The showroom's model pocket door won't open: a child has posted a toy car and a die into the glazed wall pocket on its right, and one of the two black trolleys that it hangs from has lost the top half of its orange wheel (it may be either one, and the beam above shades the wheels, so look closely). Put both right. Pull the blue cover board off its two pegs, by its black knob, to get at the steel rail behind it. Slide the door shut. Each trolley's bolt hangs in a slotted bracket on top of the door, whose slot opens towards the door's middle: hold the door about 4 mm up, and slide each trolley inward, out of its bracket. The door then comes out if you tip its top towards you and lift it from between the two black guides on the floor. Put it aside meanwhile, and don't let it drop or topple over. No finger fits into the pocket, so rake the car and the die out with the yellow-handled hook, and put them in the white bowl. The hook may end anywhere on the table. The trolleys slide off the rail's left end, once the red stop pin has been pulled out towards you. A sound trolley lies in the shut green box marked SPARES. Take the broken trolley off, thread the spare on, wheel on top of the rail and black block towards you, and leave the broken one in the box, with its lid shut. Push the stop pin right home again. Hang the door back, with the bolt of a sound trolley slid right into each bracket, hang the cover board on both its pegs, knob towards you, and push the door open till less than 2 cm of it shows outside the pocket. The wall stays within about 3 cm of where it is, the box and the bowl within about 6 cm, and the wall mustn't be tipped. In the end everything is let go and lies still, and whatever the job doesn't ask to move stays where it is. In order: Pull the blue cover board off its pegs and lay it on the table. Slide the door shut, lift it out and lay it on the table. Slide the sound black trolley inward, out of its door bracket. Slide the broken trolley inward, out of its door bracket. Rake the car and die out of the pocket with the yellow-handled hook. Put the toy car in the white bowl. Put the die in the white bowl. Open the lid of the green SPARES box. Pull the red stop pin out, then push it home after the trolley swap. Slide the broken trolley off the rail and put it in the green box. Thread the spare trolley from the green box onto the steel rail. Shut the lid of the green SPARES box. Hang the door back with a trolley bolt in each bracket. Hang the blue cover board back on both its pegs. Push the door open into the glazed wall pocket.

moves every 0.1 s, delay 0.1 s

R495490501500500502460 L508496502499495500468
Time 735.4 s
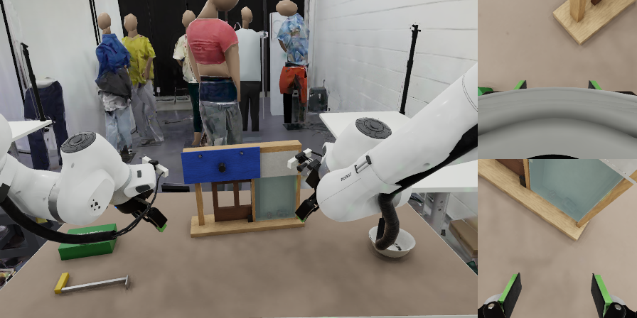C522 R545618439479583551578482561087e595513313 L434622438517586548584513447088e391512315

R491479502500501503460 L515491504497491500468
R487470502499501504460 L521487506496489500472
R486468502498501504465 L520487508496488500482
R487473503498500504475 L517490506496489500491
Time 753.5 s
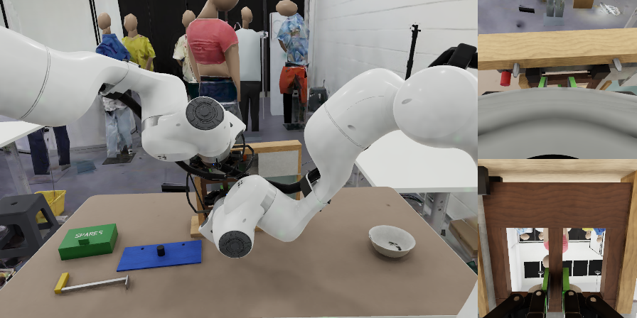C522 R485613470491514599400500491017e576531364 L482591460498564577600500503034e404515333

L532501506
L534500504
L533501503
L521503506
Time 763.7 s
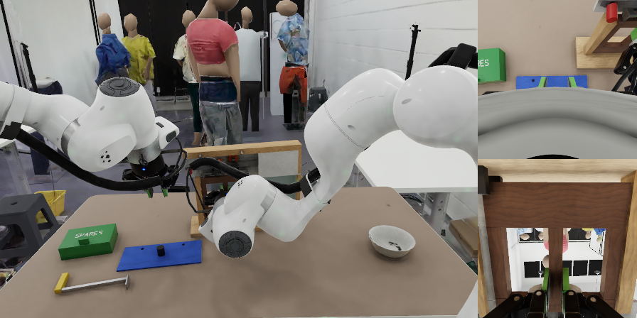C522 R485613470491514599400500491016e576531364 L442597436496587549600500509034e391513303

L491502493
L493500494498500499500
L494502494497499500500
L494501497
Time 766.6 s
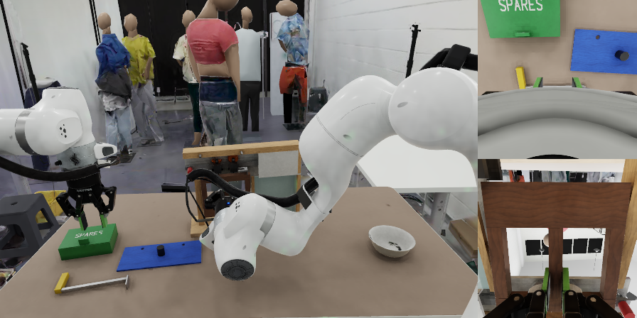C522 R486608465491496599400500491016e573530362 L400614423502600494599499516047e385512313

R504494479496500500490 L471512496488499498500
R510494476493501499490 L472511496488499498500
R514496479491503500490 L471511497488499498500
R520496480486505500490 L473512496489499499500
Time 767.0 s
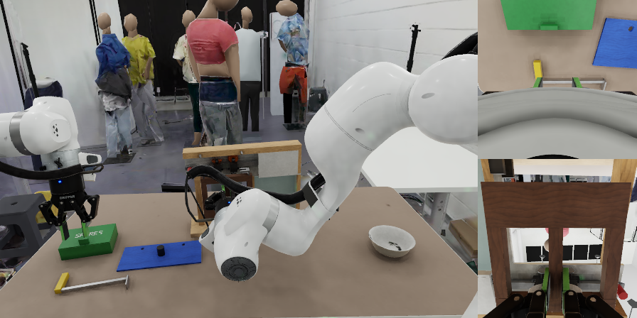C522 R488606457492504600400499492016e575524353 L387619420505597476598499518047e386512323

R522496477484505499490 L476514495490499499500
R525496474482505499490 L484516494493499499500
R526496474483506500490 L490517495496499499500
R529500480483506500490 L497515495
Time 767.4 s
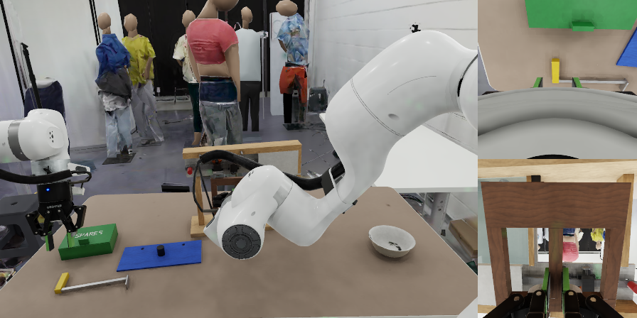C522 R497605448499527596400498500016e579517336 L378626418507593464598500520047e387513333

R532501485483506501490 L500514495
R536505494484506502490 L500512496
R534505499486506502490 L500510497
R534508500487506503490 L500508498
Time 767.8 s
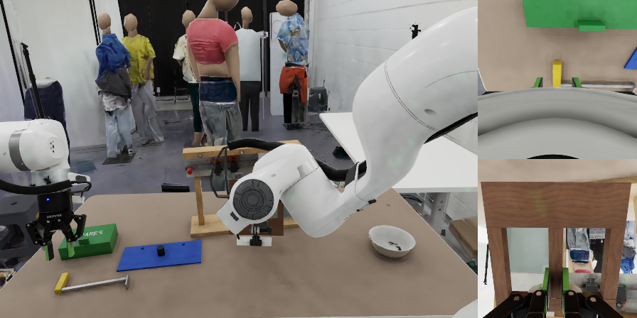C522 R510606443507549587400497509016e582515322 L378631416507593464598500520047e387514334

R534506501487505503490 L500507498
R534504501487505503490 L500507498
R534506501487505503490 L500507498
R533507500487505503490 L500507499
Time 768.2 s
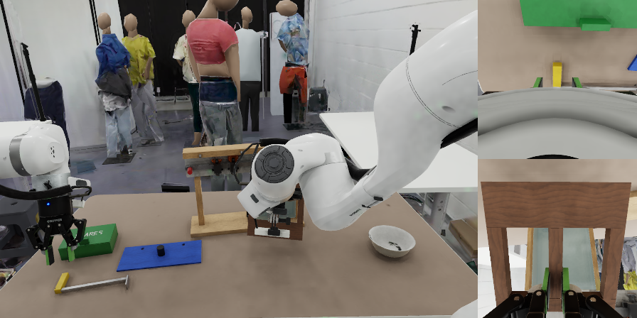C522 R524609444511565575402496518016e584514318 L378634414507593464598500520047e387514334

R533506500487505503490 L500507499
R532505500487505503490 L500504500
R532505500487505504490 L500502500
R533506500487506503490
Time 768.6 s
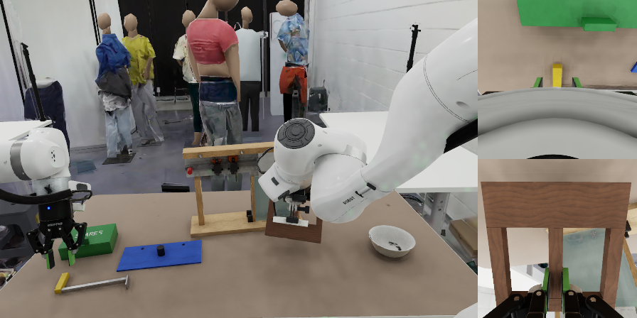C522 R538612445514578561404496527016e587514317 L379636414507593464598500520047e387514335

R532505500487506503490
R531504501488505503490
R531505502487505504490
R531508503487505504490
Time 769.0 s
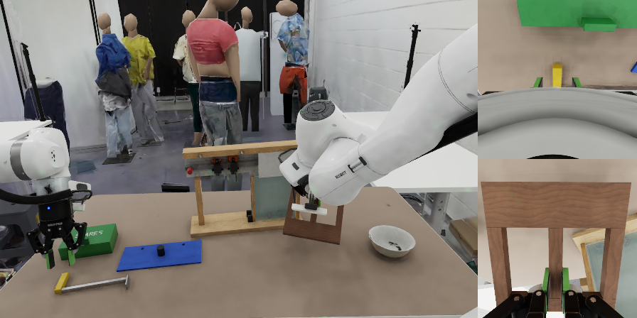C522 R553615445515589544407498536016e590513319 L379636414507593464598500520047e387514335

R528508505486505505490
R524513511486506506490
R520517516485505507490
R514521520485505507490
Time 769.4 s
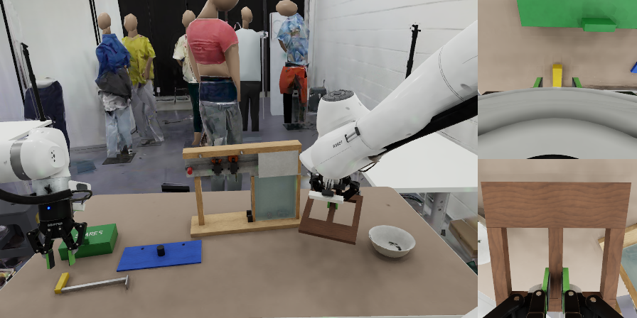C522 R565620448511597524410499544016e591514327 L379636414507593464598500520047e387514335

R512521521486505508490
R511520521487505508490
R511520520487505508490
R510517518488504507490
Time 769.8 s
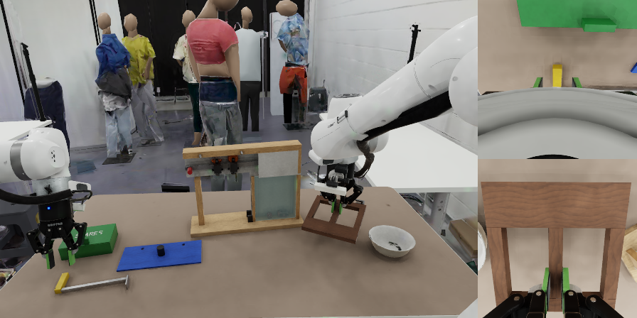C522 R570630456501600503414500551016e591518345 L379636414507593464598500520047e387514335

R507514516490503506490
R505512510494503504490
R503512506496502502490
R501511502
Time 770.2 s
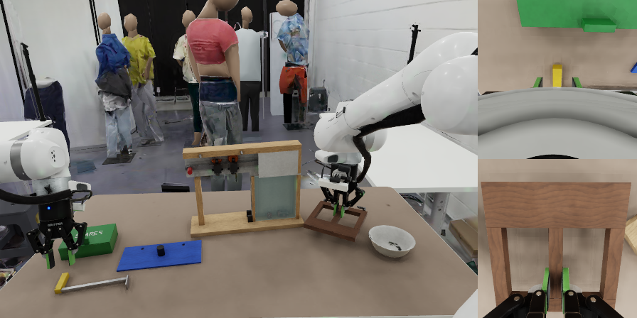C522 R573637462494599490416500555016e592524358 L379636414507593464598500520047e387514335

R500509501
R500505501
R500504500
R500505500
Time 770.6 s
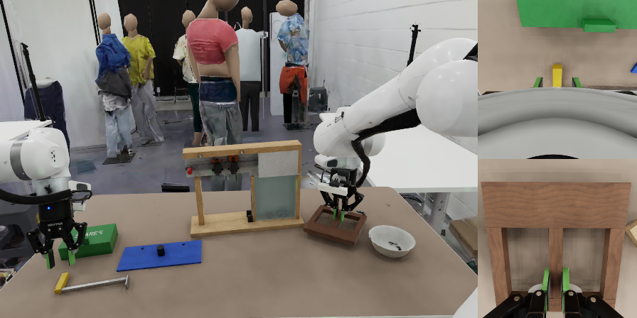C522 R574640462494599489416501555016e592525361 L379636414507593464598500520047e387514335

R500504500
R500505501
R500504501
R500507501
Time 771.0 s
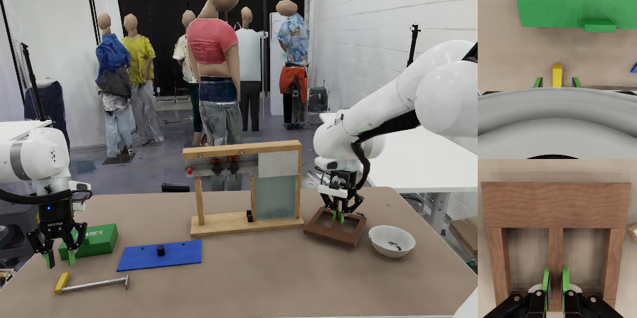C522 R574642462494599489416501555016e592526361 L379636414507593464598500520047e387514335

R500507500
R500504500
hold
hold
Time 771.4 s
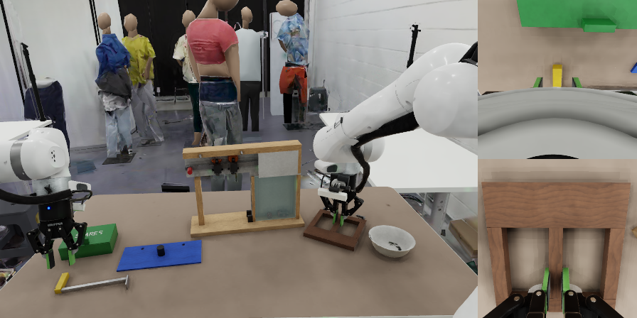C522 R574645462494599489416501555016e592526362 L379636414507593464598500520047e387514335

hold
R500500500500500501523 L500506498
R500500500500500501523 L501511496499501500500
R500499500500500500523 L501513496
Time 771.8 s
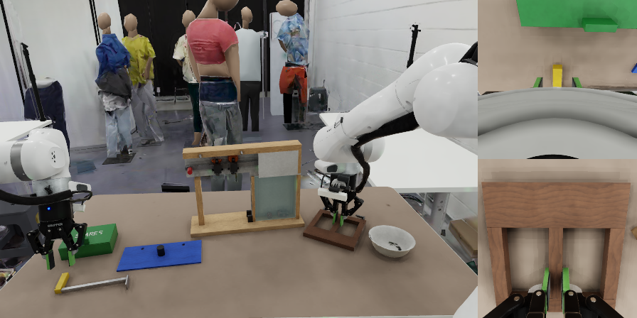C522 R574645462493599489416500555021e592526362 L379637413507593463598500520047e387514335

R500499500500500500515 L501510497
R501491501500500500506 L501506497
R502484502 L501506497
R501483501 L500504498
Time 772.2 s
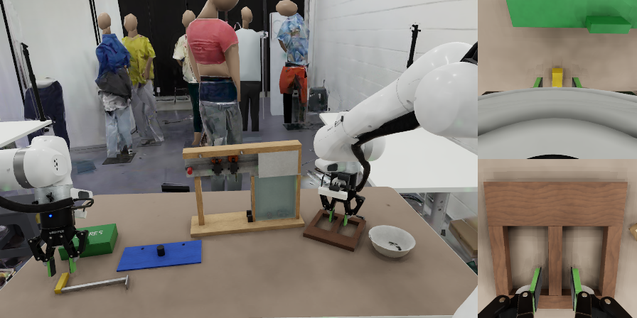C522 R574643463493599489416500555040e592526362 L379641412507593463598500519047e388514337

R501488500 L500503499
R501492500 L500503499
R501491501 L500503499
R501491500 L500503499
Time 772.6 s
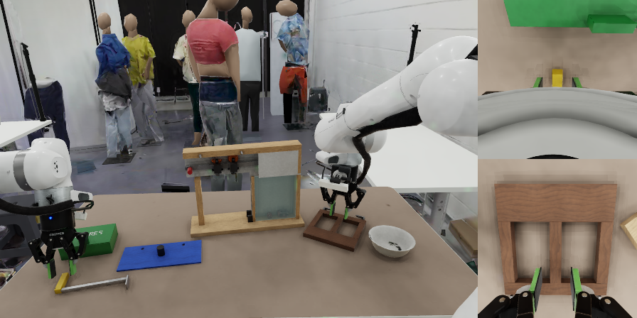C522 R574637463493599489416500555040e592525360 L379642412507593463598500519047e388514337

R501493500 L500503499
R501494500 L500502499
R501496500 L501504498
L501505498
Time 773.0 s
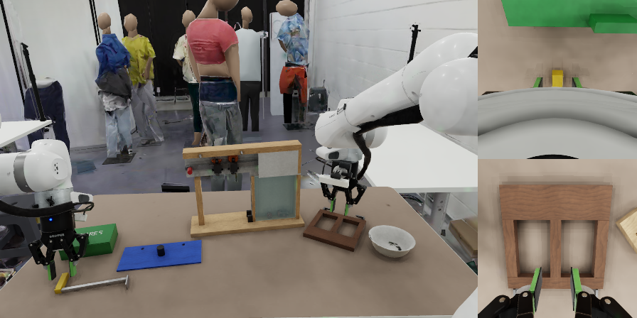C522 R574635463493599489416500555040e592524359 L379643411507593463598500519047e388514337

L501505498
L500502500
hold
hold
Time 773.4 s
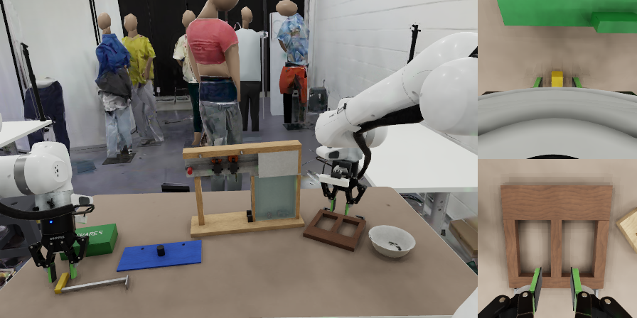C522 R574634463493599489416500555040e592524359 L379644411507593463598500519047e388514337

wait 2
R499496495501505499500 L500500500501500499460
R498492491501509498500 L500500500501500499460
R496485483502513497500 L500500499500500500460
R495483480502517497500 L500500499500500500467
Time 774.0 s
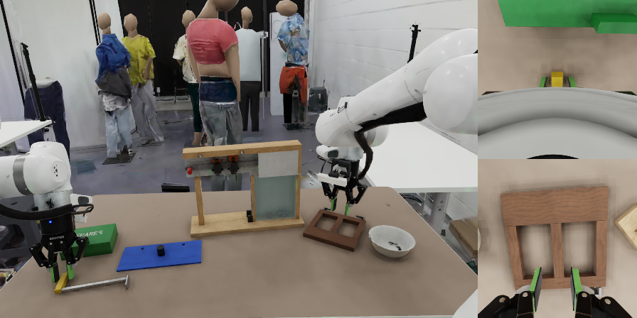C522 R574633462493599490420501560040e592523357 L379644411508593464598499519033e388514337

R495483478503518496500 L500500500500500500477
R495484478503517496500 L500500500500500500484
R495484479502517497500 L500500500500500500485
R496483480502518497500 L500500500500500500485
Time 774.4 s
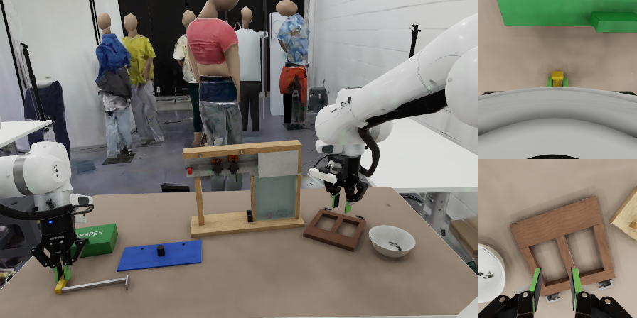C522 R572625452497600495441503581040e592518344 L379644411508593464598499519016e388514337

R494487484502518499500
R489490487502518501500
R486496495502517505500 L500487500
R485498500503516507500 L500474500
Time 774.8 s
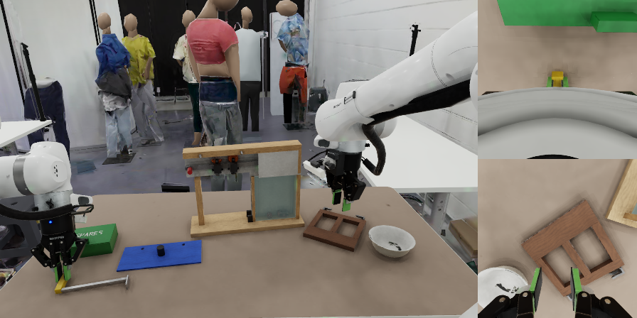C522 R569619447496600498465501594040e592515336 L379644411508593464598499519016e388514336

R484500501503517507500 L508466502504499502490
R484499500502517507500 L517470504507499503490
R483498500502516507500 L528483506510500504490
R484498501503516508500 L531491508512499505490
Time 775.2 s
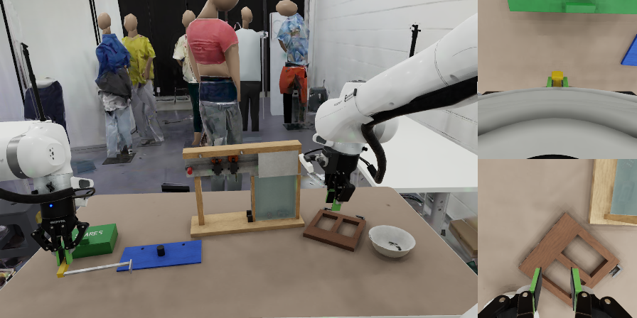C522 R562619447486599503490495599040e592515333 L384631413505595471598500520016e386512326

R484499500503517508500 L532495508514499505490
R484499500503517508500 L532494507514499505490
R484499501503516507500 L530492508514499505490
R484499501503516507500 L531493509513499505490
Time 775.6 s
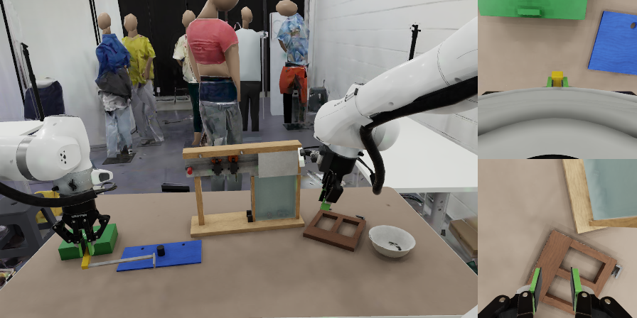C522 R556618448477597512516492598040e592514330 L398628417499600490598503522016e386512315

R484499500502517507500 L532493509513499505490
R484499501502517507500 L531493509513499505490
R484498501503516507500 L531493509514498505490
R484498501503516508500 L531493508514498504490
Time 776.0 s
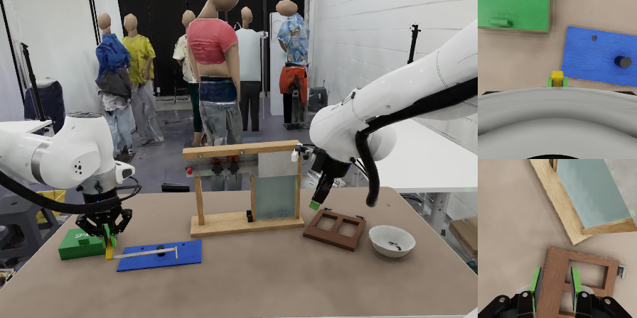C522 R549618449471593521541492591040e592514328 L411625421492599510597506524016e388512309

R485499500503517508500 L531492509513499505490
R486499501503516507500 L530492509513499505490
R487499500502514506500 L530492510514499505490
R489498500502512505500 L531493510514499505490
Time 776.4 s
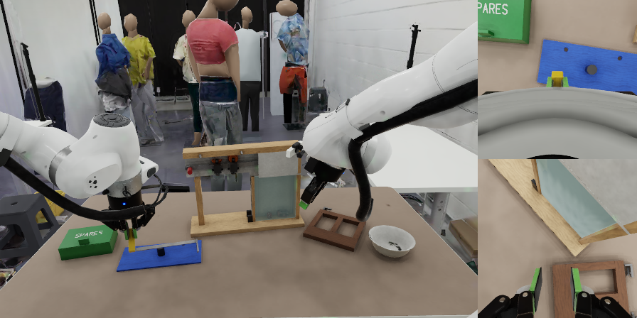C522 R544617450468589531560494580040e591514326 L423621424486595527596507527016e390512306

R492498500502510504500 L530493510513498505490
R492500499501509504500 L531492512513498505490
R493500499501508504500 L531491512514499505490
R494499501501507503500 L532492511514499505490
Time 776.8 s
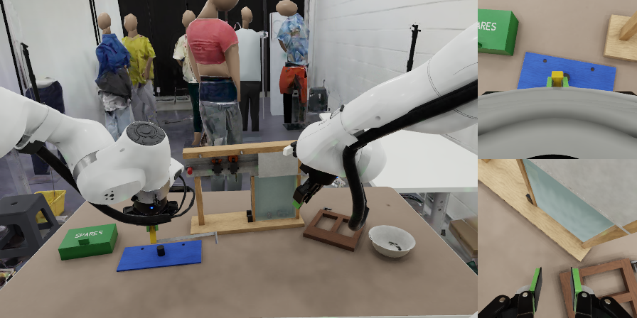C522 R540617450467586538573498568040e590514325 L438618429478586547595508530016e396513307

R494499500501507503500 L531493513514499505490
R493499500501508503500 L529493516515499505490
R496500500501505502500 L521496522515500504490
L515499525514501503490
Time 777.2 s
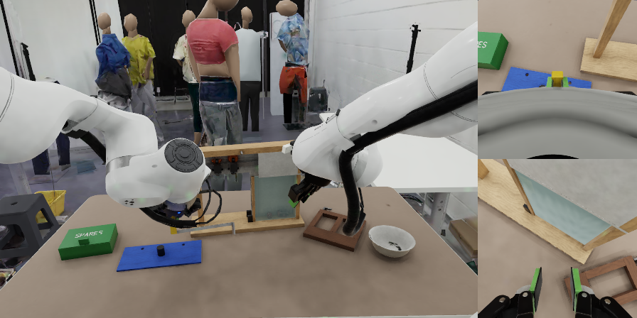C522 R537617450467585542579501561040e590514325 L451614434472572563594508532016e402513313

L508501528513502501490
L505502528512503501490
L502503526512503501490
L503503525512503501490
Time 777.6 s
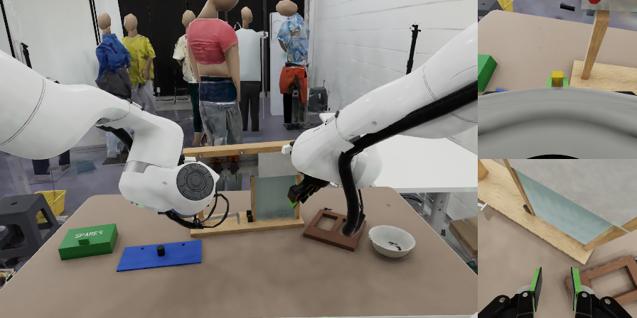C522 R537617450467585542580501560040e590514325 L454615445473559576595505530016e404513323

L503502522510502501490
L503501519508502501490
L502500511504501500490
L502501509504501500490
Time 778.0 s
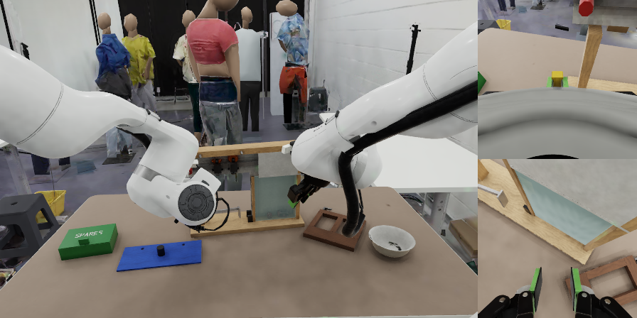C522 R537617450467584542580501560040e590514325 L454616453475548584596502528016e404514332

L501500510504501500490
L502501508503501500490
L501501506502501500490
L501498507504501500490
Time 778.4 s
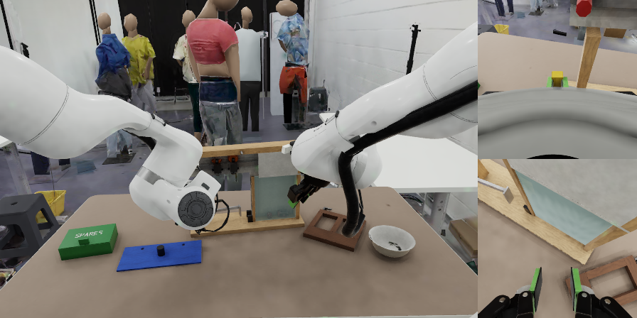C522 R537617450467584543580501560040e590514325 L455616456476545586596501526016e403515336

L501500505
L501502505502500500490
L502500507503500500490
L502500508503501501490
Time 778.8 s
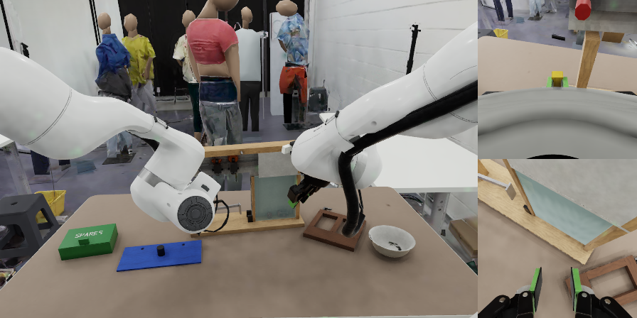C522 R537617450467584543580501560040e590514325 L455616458476541588597500526016e403515338

L501502508503501501490
L501500506
L501500502
hold
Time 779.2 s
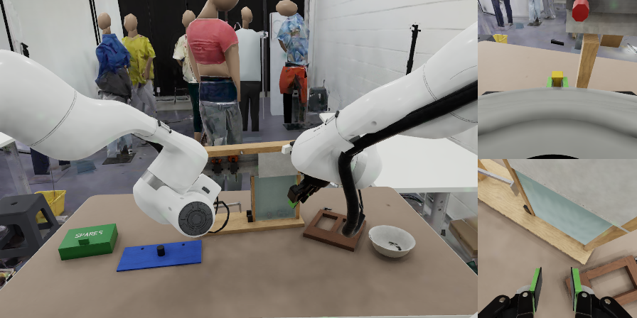C522 R537617450467584543580501560040e590514325 L455617460477538590597500525015e403516340

hold
hold
L505502500
L509505500500499499490
L516505501
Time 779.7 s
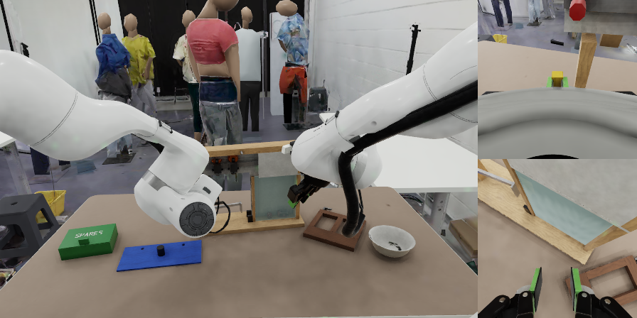C522 R537617450467584543580501560040e590514325 L456617460477538590597500525015e404517341

L519502503
L524500504
L527500504
L527501505500501501490
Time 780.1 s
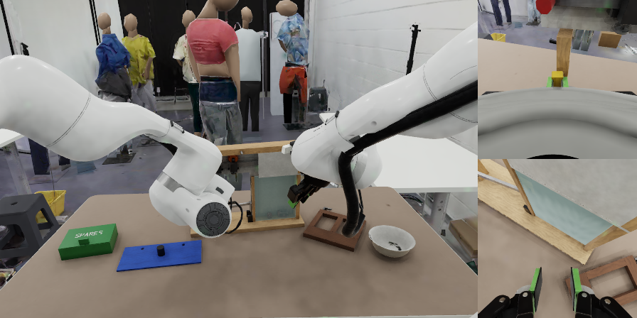C522 R537617450467584543580501560040e590514325 L465618461477538590597499525015e405519347

L525501506
L524500509500504500490
L526500511500505500490
L523501512500505500490
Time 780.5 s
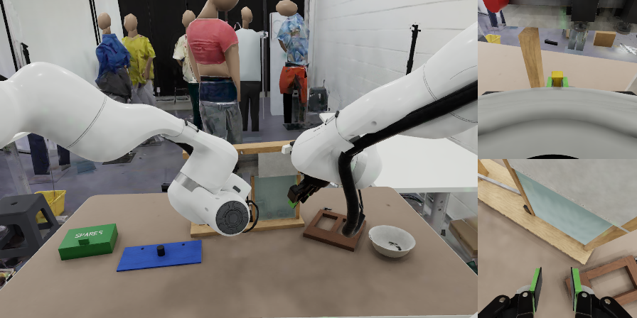C522 R537617450467584543580501560040e590514325 L476618463480538590598500522015e407523354

L521502510500505500490
L512507506
L503511502
L500514501
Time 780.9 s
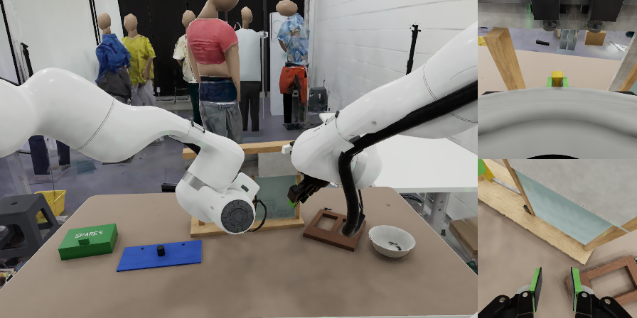C522 R537617450467584543580501560040e590514325 L482620467485538591599500516015e409525358

L500514500
L493508497500498500490
L486503494500496500490
L479499490500495500490
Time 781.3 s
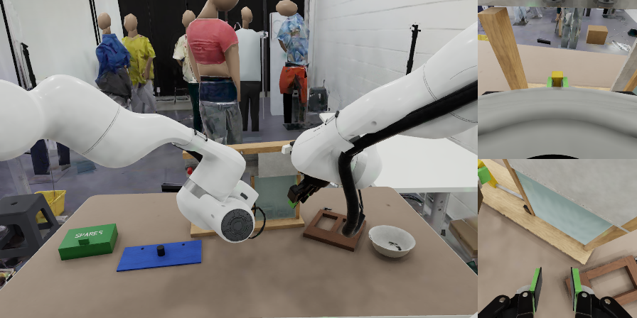C522 R537617450467584543580501560040e590514325 L480625466483538591598500518015e409527360

L474499488500495500490
L472500490500496500490
L474500493500497500490
L475501495
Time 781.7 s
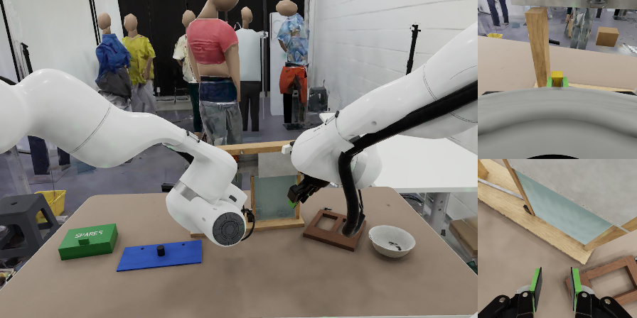C522 R537617450467584543580501560040e590514325 L470624462477537590597500525015e408523355

L474501495
L473500495
L473499495
L474500495
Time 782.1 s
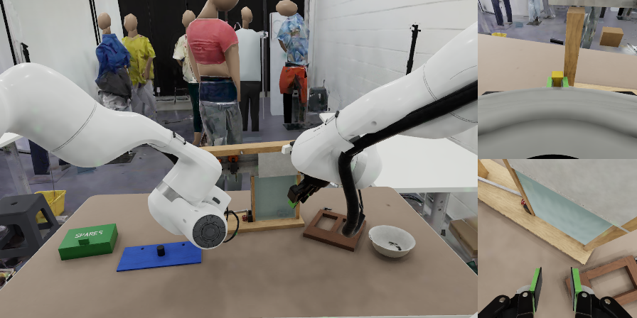C522 R537617450467584543580501560040e590514325 L459624460476537590597500526015e405520349

L475501495
L477501495
L478500495
L481499495
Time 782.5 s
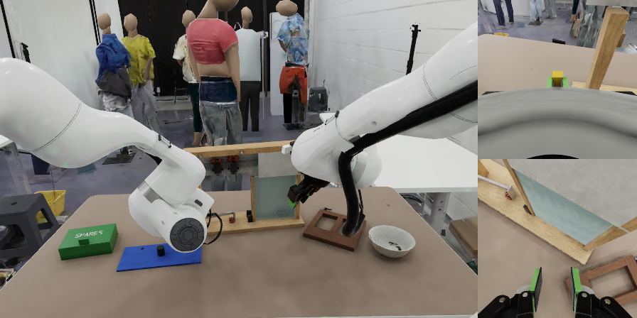C522 R537617450467584543580501560040e590514325 L449624458476538590597500526015e403517342

L484500495
L492500497
L493500498
L492500499
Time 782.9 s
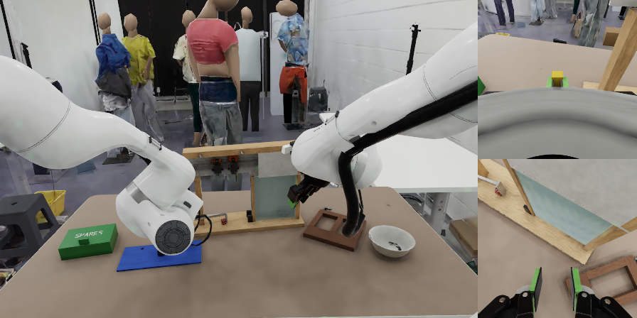C522 R537617450467584543580501560040e590514325 L443624457476537590597500525015e402515338

L490500498
L492500498
L496500499
L496501499
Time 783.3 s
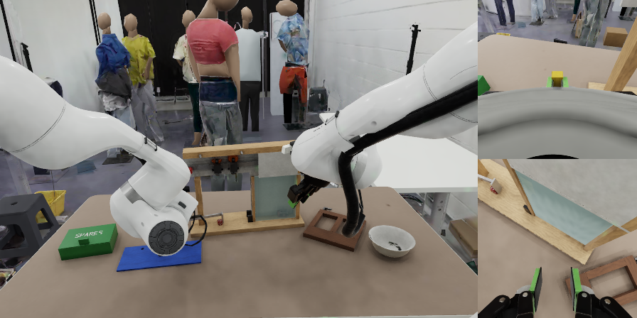C522 R537617450467584543580501560040e590514325 L440624456476537590597500525016e402515337

L494501499
L493500498
L493499498
L496500499
